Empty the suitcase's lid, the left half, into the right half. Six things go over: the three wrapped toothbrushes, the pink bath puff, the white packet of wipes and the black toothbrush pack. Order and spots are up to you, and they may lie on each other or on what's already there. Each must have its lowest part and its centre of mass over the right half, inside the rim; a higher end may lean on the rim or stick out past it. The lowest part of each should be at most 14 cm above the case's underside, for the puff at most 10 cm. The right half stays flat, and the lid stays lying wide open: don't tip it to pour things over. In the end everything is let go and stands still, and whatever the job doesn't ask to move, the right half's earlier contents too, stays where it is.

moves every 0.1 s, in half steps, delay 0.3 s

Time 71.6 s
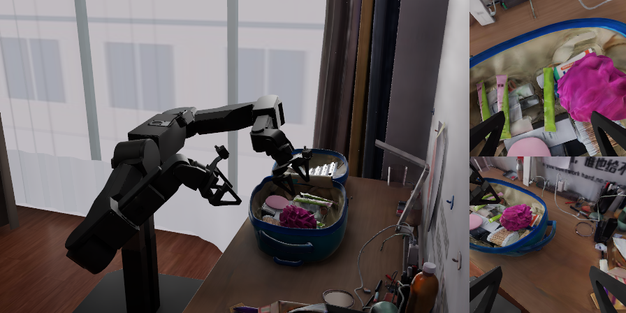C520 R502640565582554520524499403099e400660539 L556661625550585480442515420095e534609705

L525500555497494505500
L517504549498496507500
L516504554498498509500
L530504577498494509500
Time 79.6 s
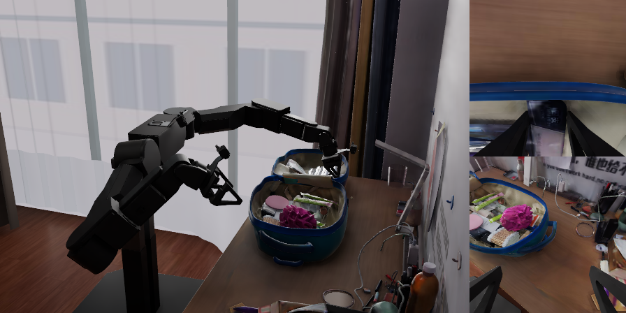C520 R502640565582554520524499403099e401660539 L605686707532594487473496404040e529625760

L502504506500500500463
L499504504
L500504506
L500504506
L500504506
L500504506
L500504506
L500504506
L499504504
L499504504
L499504504
L500504506
L499504504
L499504504
L491484506502500501490
L483462506503500503490
L474428496504506509490
L471400491507512513490
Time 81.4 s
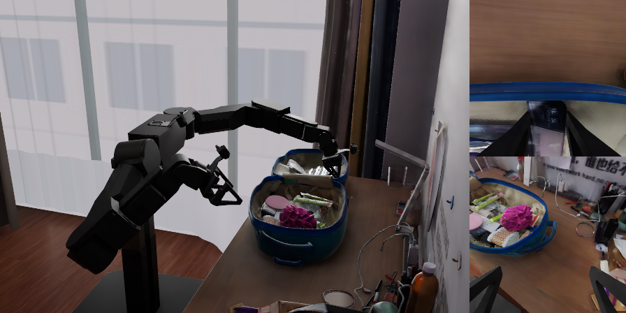C520 R502640565582554520524499403099e400660539 L605686707532594487473496404038e529625760

L469372477509514512490
L459370463510516516490
L456404441506530509490
L457436437503540497490
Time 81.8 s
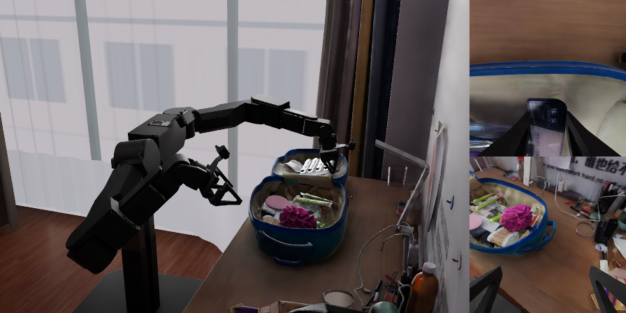C520 R502640565582554520524499403099e400660539 L599678709520598492471498404038e529620759

L446466444503542497490e486454495
L439476439503544497490e486452493
L461470461504528493490
L456476451501530496490
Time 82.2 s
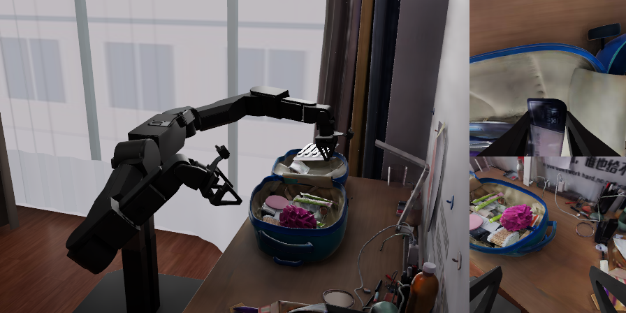C520 R502640565582554520524499403099e400660539 L591666701511599493454499411038e528611756

L446480442501538498490
L454478450501530496490e491458482
L453478446501530496490e490450476
L450474449507536494490
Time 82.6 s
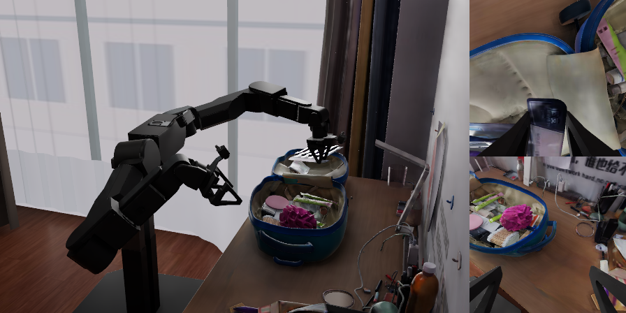C520 R502640565582554520524499403099e400660539 L584665694510599494438501422038e527606755

L455480456503530495490
L450482451501532496490
L445480446501536498490e492462475
L455478454503528497490e491456471
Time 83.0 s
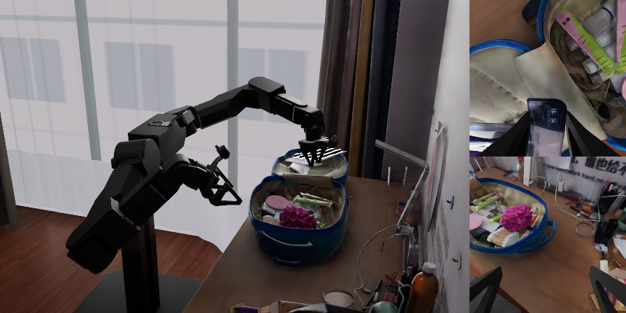C520 R502640565582554520524499403099e400660539 L576665686508599493424502435038e526602752

L453476454507530494490
L446482450503536495490
L452486459501528498490
L451484453503532495490
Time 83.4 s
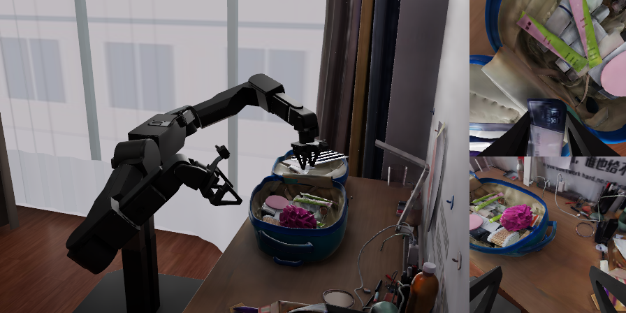C520 R502640565582554520524499403099e400660539 L569665678507599492414502450038e526598747

L446482450503538495490e493468467
L454482456501530496490e490464468
L452478457503530495490
L445484456503534497490
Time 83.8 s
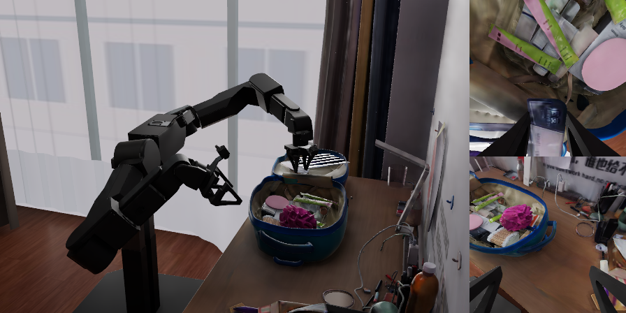C520 R502640565582554520524499403099e400660539 L561666671505600493406502466038e527597744

L453486461503528497490
L447486456503530497490
L444484451501536498490
L452484459501530496490
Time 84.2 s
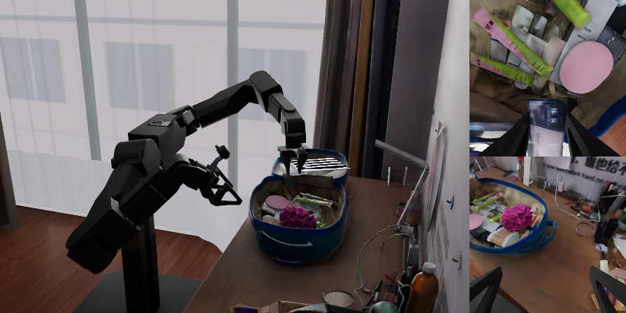C520 R502640565582554520524499403099e400660539 L553666663504600493401503485038e527594737

L452486457501532496490e491474459
L445488454501538498490e490472453
L459486463505526495490
L465490468502526493490
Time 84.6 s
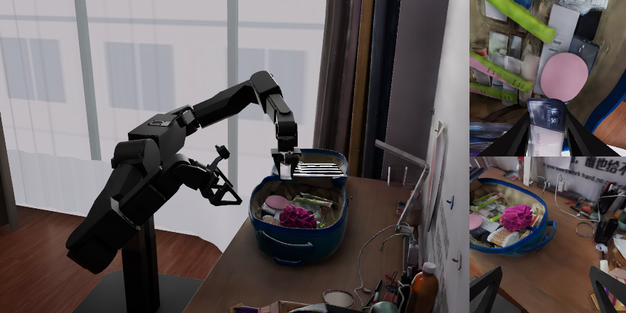C520 R502640565582554520524499403099e400660539 L546665655502600493400502503038e527593730

L465494468501534496490
L464518464505526495490
L470536462505512495490
L475540474505504497490
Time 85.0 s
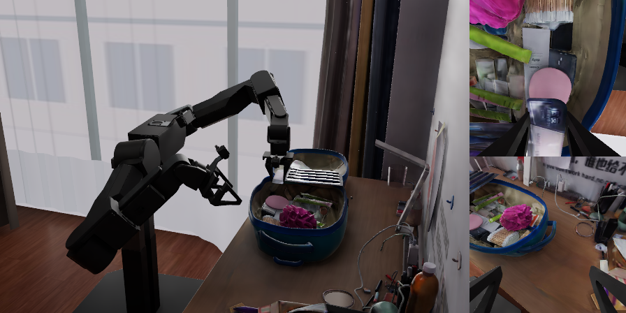C520 R502640565582554520524499403099e400660539 L538667649500600495403502523038e527592723

L482518488
L488514495503506497490
L493516496501504496490
L493522496
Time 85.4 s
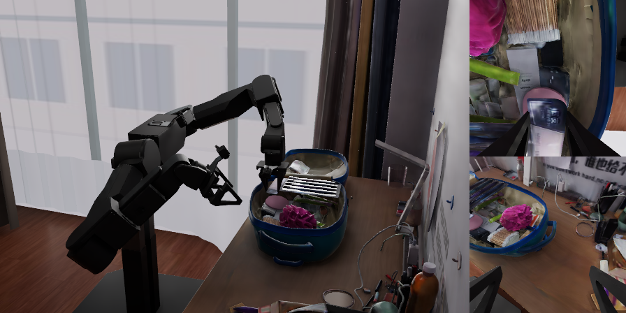C520 R502640565582554520524499403099e400660539 L534673642501600497404502529038e529594716

L491516496503504497490
L491504498503504497490
L493502498503504497490
L494504500
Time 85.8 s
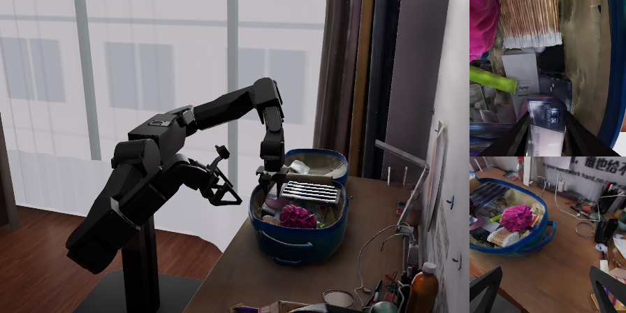C520 R502640565582554520524499403099e400660539 L534678641502600497404503529038e530597714

L494510500
L494510500501504496490e504512501
L494506500501504496490e505510503
L491498498
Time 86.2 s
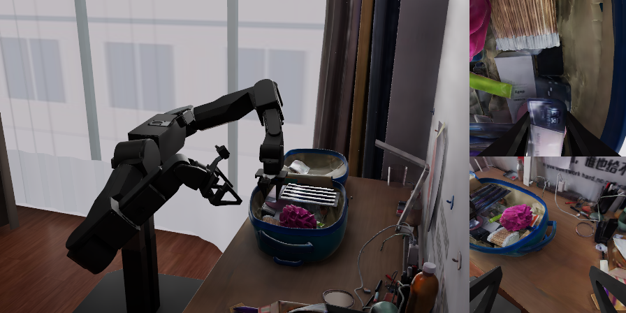C520 R502640565582554520524499403099e400660539 L533680641501600499404502529038e530598712

L495486497
L495486497
L495486497
L495486497
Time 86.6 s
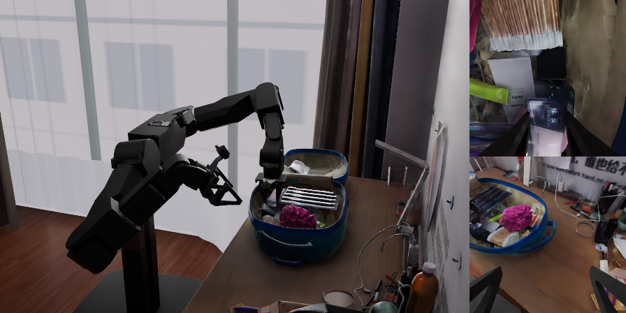C520 R502640565582554520524499403099e400660539 L533684642502600499404502529038e531601712

L494488500
L496492501
L500492500
L502494499
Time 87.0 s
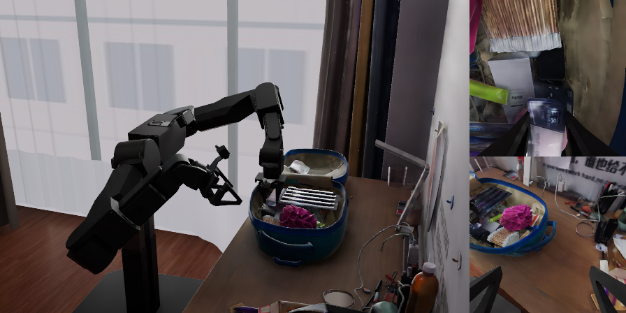C520 R502640565582554520524499403099e400660539 L533683641502600499404502529038e531601712

hold
hold
hold
L502500499500500500517
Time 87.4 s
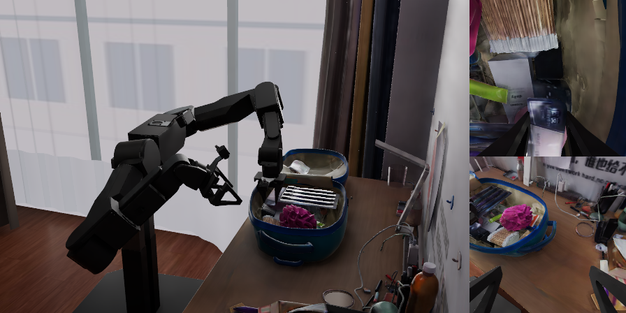C520 R502640565582554520524499403099e400660539 L532683641503600499405503530038e531600712

L500500500500500500517
L502500499500500500516
L500502500500500500505
hold
hold
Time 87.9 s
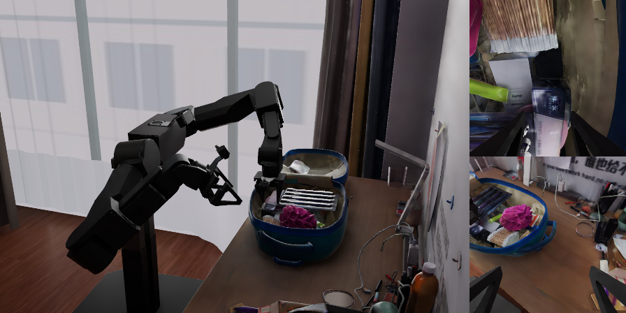C520 R502640565582554520524499403099e400660539 L532682641503600499405503530051e531600712

hold
L501478502
L499456504
L511434526499492496500
L524428552502484491500
L527448573502482491500
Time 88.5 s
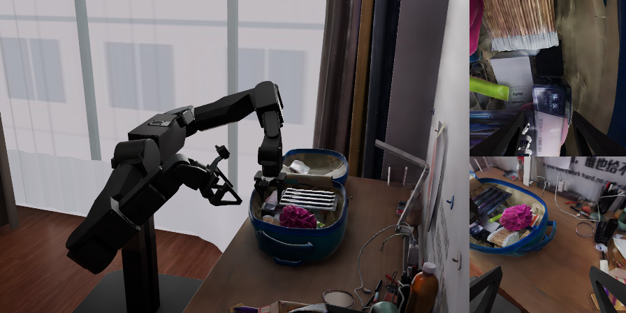C520 R502640565582554520524499403099e400660539 L532681642504600500405504531054e530598713

L523470572502486493500
L520486577503488497500
L514494554504490499500
L519498555502492499500e488488540
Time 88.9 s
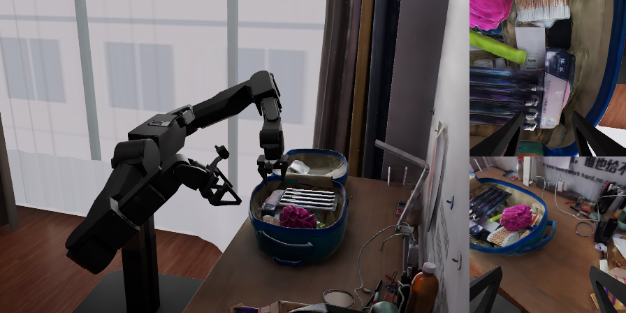C520 R502640565582554520524499403099e400660539 L537668650509600501403509523054e527591722

L521502563502494499500e488492549
L528500584504492499500
L522500558502494499500
L517504556502494499500
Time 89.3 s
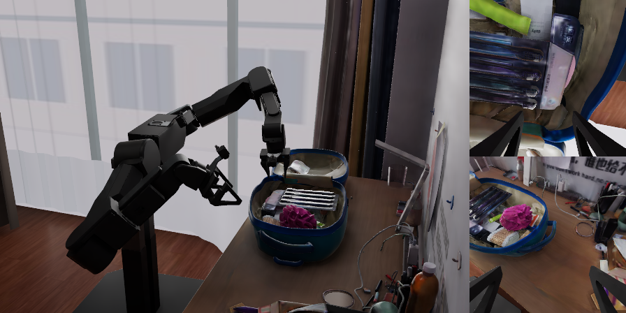C520 R502640565582554520524499403099e400660539 L540666660511599503402510518054e525589731

L521504563502494499500
L528504582502492501500
L522502558502492499500
L521502555500492500500e492518548
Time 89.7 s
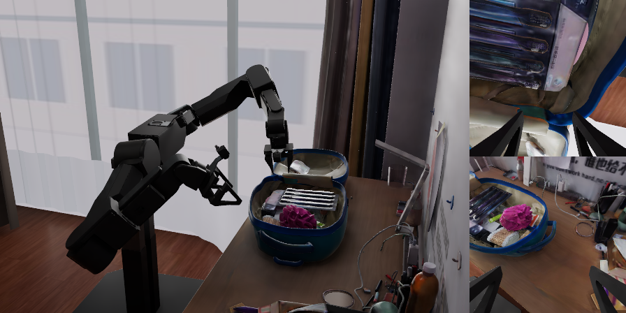C520 R502640565582554520524499403099e400660539 L544666671512599504402511515054e523588740

L523502564502494499500e490520556
L529504579500490500500
L521504550498494501500
L520504551501494502500
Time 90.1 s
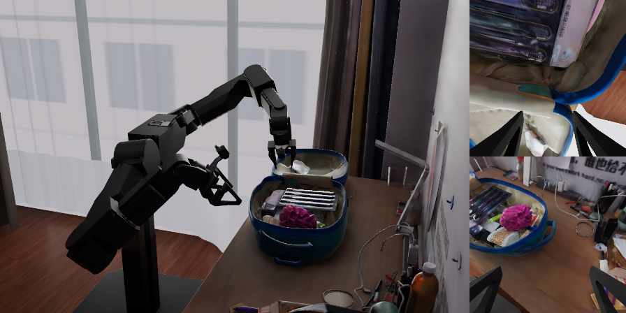C520 R502640565582554520524499403099e400660539 L548666683512599506401512512054e521590749

L527504563502492499500
L538504581500486500500
L528502561500488500500
L532500558499490498500
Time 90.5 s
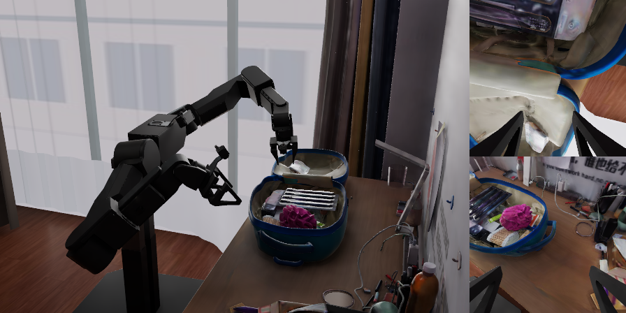C520 R502640565582554520524499403099e400660539 L551666693512599506401512512054e519593758

L529500565501492498500e484522541
L538500583499486498500e479528553
L528502559498490501500
L527508555498490501500
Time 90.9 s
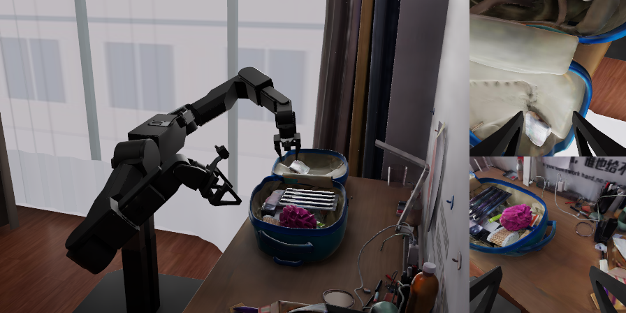C520 R502640565582554520524499403099e400660539 L555666702513599507401512509054e516595765

L527512563500492500500
L532514583500486500500
L525512562501488502500
L524516558502494506500
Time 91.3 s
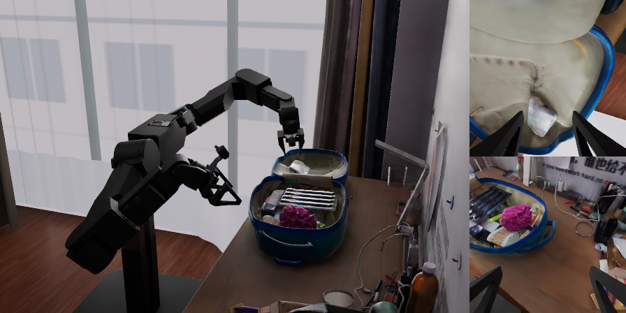C520 R502640565582554520524499403099e400660539 L560665714514599509401514506054e513597772

L526524568503498510500
L533530586503492510500
L524524568502490508500
L523524562502492508500
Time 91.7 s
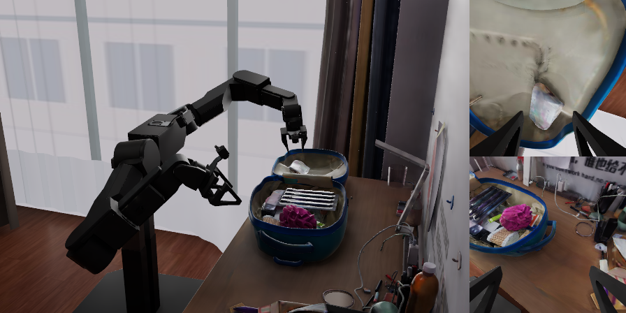C520 R502640565582554520524499403099e400660539 L564665724514599509401514505054e510600776

L524528566503498512500
L530536583503494512500
L523528562502492508500e509524504
L516528552502492508500
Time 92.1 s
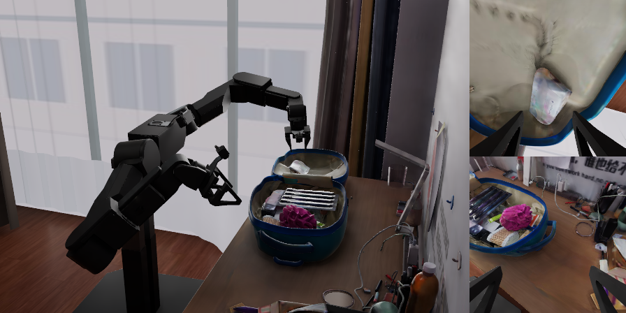C520 R502640565582554520524499403099e400660539 L568669736509599510401508507054e510603778

L512532544501498510500
L515532548503496510500
L514526538502496508500
L511516520
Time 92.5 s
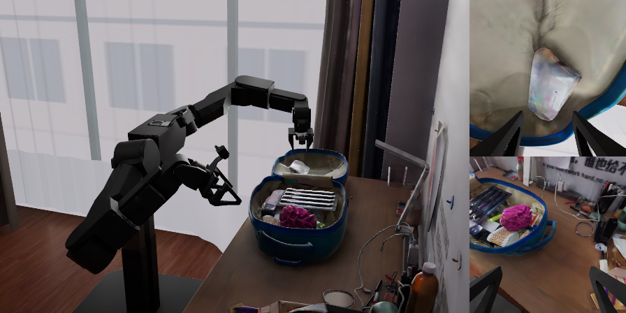C520 R502640565582554520524499403099e400660539 L572674746502599512400502507054e512606778

L508516508503498503500
L504520501502502506500
L503522503502502508500
L503522505504500507500
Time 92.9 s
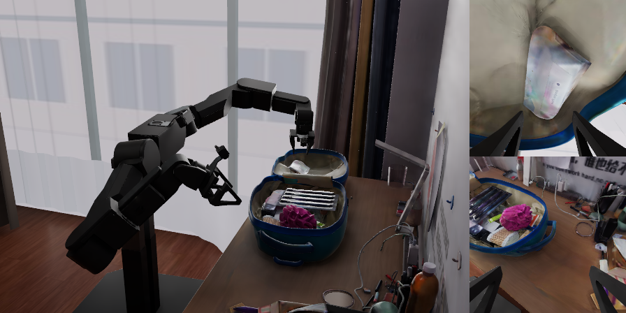C520 R502640565582554520524499403099e400660539 L573678753498599513400497506054e514609777

L503520505504500507500
L503522503502500508500
L502522506502500508500
L502518506
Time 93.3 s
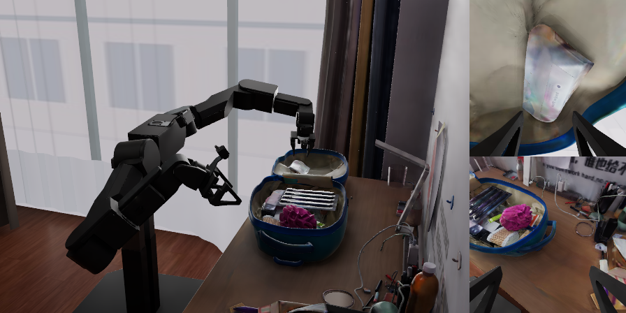C520 R502640565582554520524499403099e400660539 L573680753495599514400494507054e516610775

L501512504
L501508502
L501506502
L501508502
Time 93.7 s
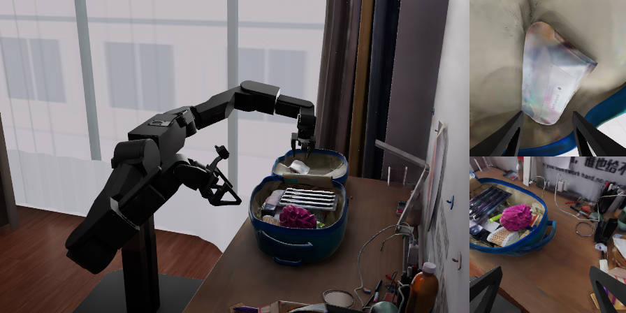C520 R502640565582554520524499403099e400660539 L573682754492599515401491509054e517611774

L501508502
L500506500
hold
hold
hold
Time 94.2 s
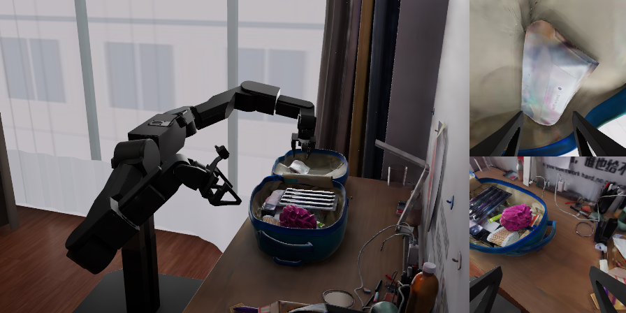C520 R502640565582554520524499403099e400660539 L573683754492599515401491508054e518611773

hold
L498516492506510507540
L498528484510520514540
L500538484510518514534
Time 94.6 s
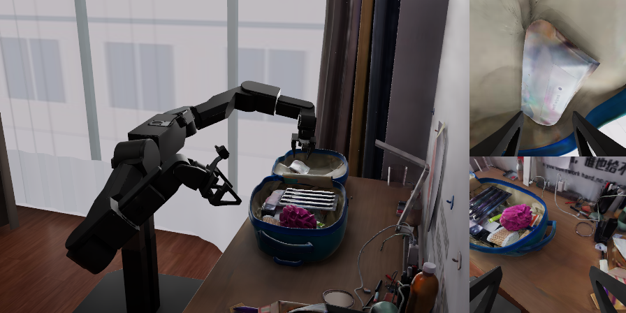C520 R502640565582554520524499403099e400660539 L574683754492598516401490508054e519611772

L500536494508512508514
L498534509505504503505
L498528507
L499518504
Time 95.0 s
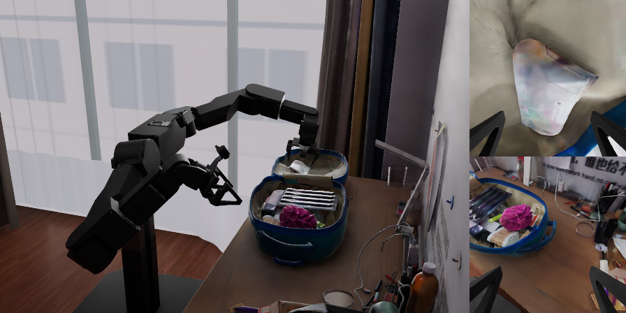C520 R502640565582554520524499403099e400660539 L572688751486597520403482518095e523613767

L500514506
L499514511
L497516513
L496514516
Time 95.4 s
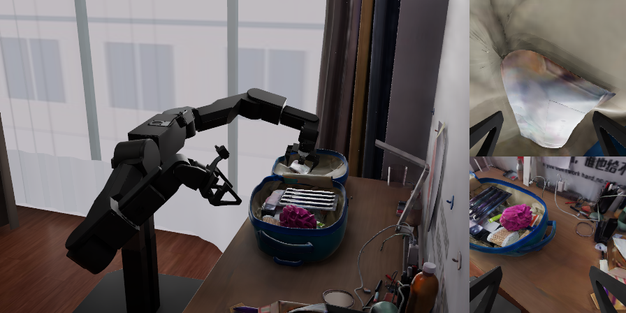C520 R502640565582554520524499403099e400660539 L572694751484596524404479521099e524618767

L492518517e493504512
L490522517e494506510
L489518513
L489518515
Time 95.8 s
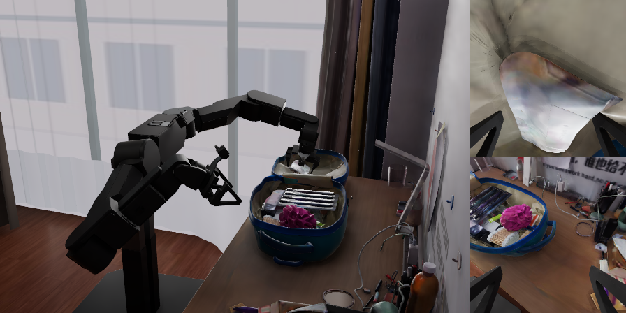C520 R502640565582554520524499403099e400660539 L573696751486596523404481521099e524620768

L487518514
L487516512
L487516512
L487516514
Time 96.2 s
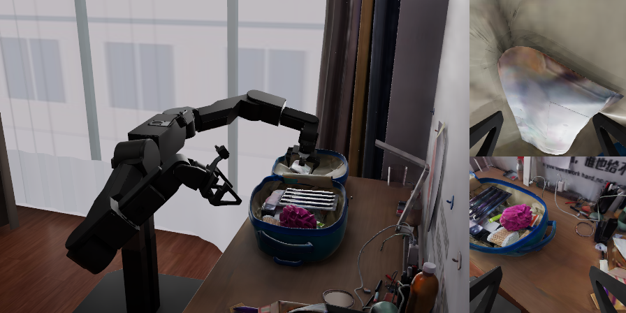C520 R502640565582554520524499403099e400660539 L573696752487597522404482521099e524620768

L489516513
L487516514
L487516512
L487516512
L487516514
L487516514
L487516514
L488516511
L487516514502498506491
L487516512502496508491
L489516513503496510494
L494512508503498510500
L493510506504500507500
L495508505
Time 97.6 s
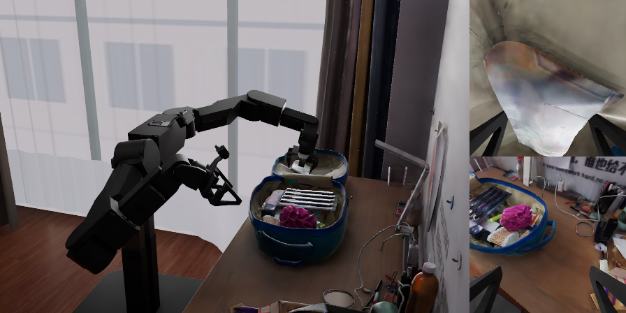C520 R502640565582554520524499403099e400660539 L572697753484596523404480519090e524620767

L495508503
L495508503
L494506502
L494506502
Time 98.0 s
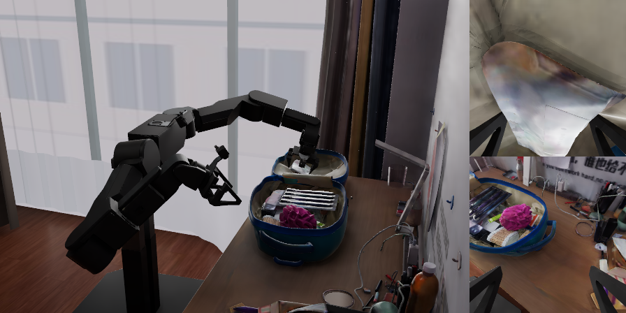C520 R502640565582554519523499403099e400660539 L572698753482595524404477519090e526620765

L494506502
L496506501
L496506501
L496506501
L496506501
L496506501
L496506499
L496506499
L496506501
L496504501
L496506501501500502460
L496504501501500502460
L496504501500500500460
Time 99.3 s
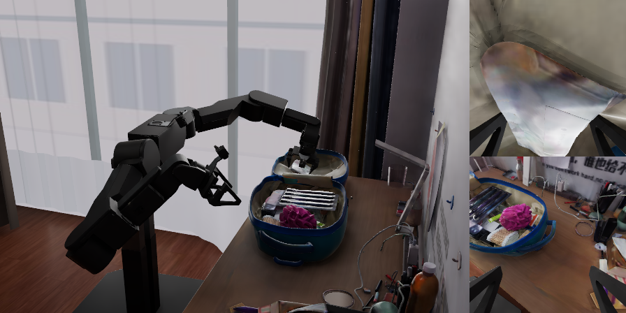C520 R502640565582554519523499403099e400660539 L572698753482595524405477519090e526620765

L496504501500500500460
L496504501499500502460
L496504499
L496504501
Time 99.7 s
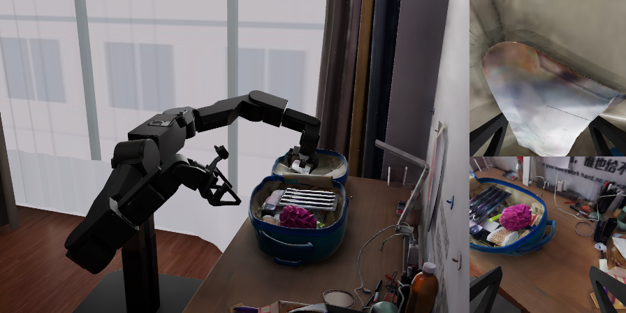C520 R502640565582554519523499403099e400660539 L572698753482595524404477518087e526620765

L496504499
L496504501
L496504501
L496504501
L496504501
L496504501
L496504501
L496504501
L498504501
L498504501
L496504501
L496504501
L501484496499500498490
L506462490
L508430477498496486490
L515404465497494474490
L516376450493496467490
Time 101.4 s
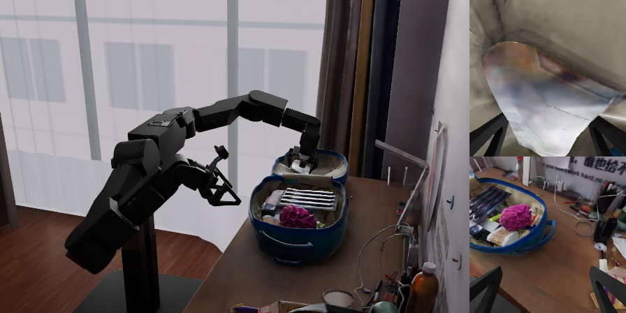C520 R502640565582554519523499403099e400660539 L572698753480595524404476517086e525618765

L512372458495492464490
L502388446493490465490e450452544
L498398428493492465490e456466537
L492428415490502480490
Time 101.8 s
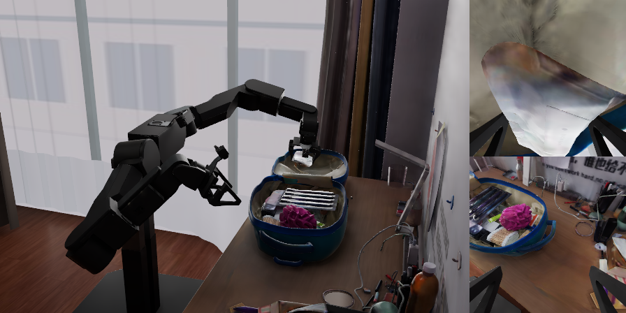C520 R502640565582554519523499403099e400660539 L574682746494597522401491510086e521607767

L490442416498510492490
L498450416501510496490
L502458435501510496490
L499468440500506494490
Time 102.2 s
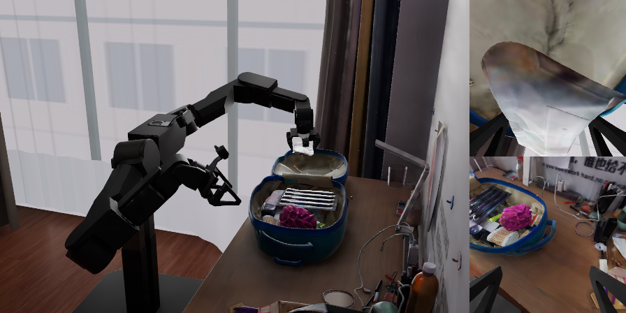C520 R502640565582554519523499403099e400660539 L573670736507598521400506503086e515601771

L497474433499504496490
L491474411501510498490
L497476433501508496490
L494478437501508498490
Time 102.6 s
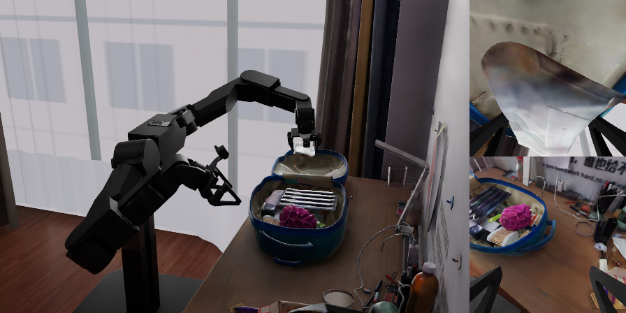C520 R502640565582554519523499403099e400660539 L573667724507598521400506505086e518598764

L495478433
L493478413501508498490
L493482436499508498490
L492486440499506498490
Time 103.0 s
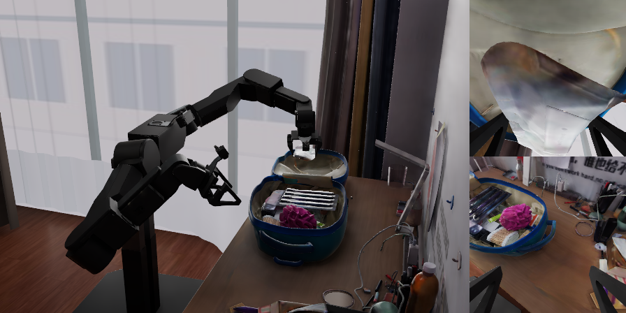C520 R502640565582554519523499403099e400660539 L571666714507597522400505508086e521596758

L492482432499504498490
L491480411501508498490
L497478433499508496490
L498480438
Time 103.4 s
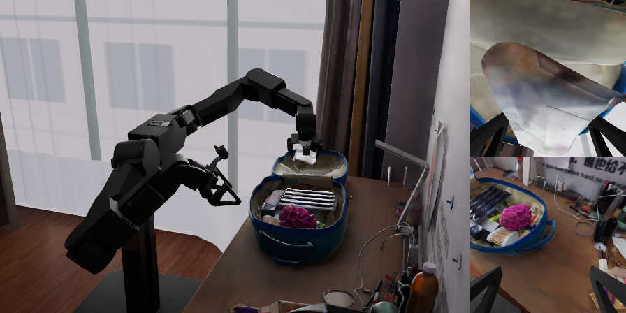C520 R502640565582554519523499403099e400660539 L569666702506597523401503510086e524594748

L499480434499502498490e501480442
L496478414e502480421
L502476437502504493490
L504476445499502496490
